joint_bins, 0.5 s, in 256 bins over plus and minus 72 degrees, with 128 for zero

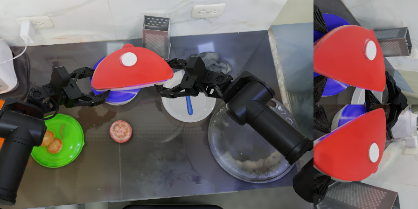R joints -55 -19 68 -62 -42 12 26, 595 91 71, 35 81 -47, 92 -40 0, 79. L joints -31 52 -36 -72 36 6 -48, 568 273 75, 49 -71 -50, -82 -57 0, 78. Camera 185 90 1022, 30 0 -95, 1 -100 0

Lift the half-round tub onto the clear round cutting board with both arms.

128 128 128 129 128 128 129 189 128 128 128 129 128 127 127 183
